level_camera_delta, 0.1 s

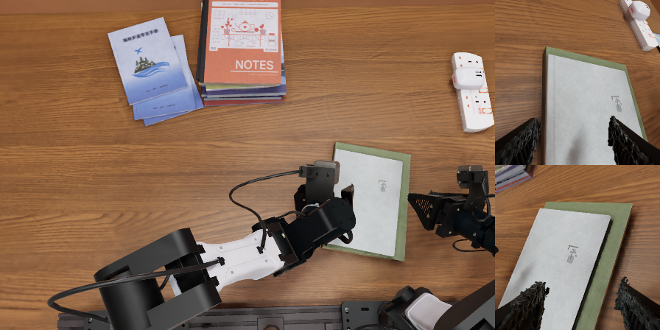R 349 800 202, -47 64 60, 87 46 19, 52. L 179 808 225, 50 55 67, 85 -46 -26, 52. Camera 897, 0 95 32, 100 0 0

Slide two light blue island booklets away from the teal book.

R501494503503500499499 L503488504502500498499
